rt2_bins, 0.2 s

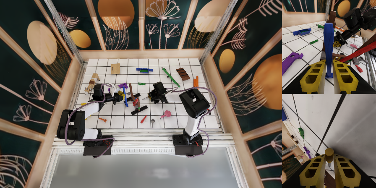R 343 -61 17, 42 46 -78, -70 -39 -60, 16. L 295 137 132, 41 -85 -34, -84 -49 22, 12. Camera -182 3 951, 51 1 -86, -1 -100 -1

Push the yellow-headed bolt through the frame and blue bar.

0 120 134 124 122 129 135 255 127 122 123 129 134 126 255
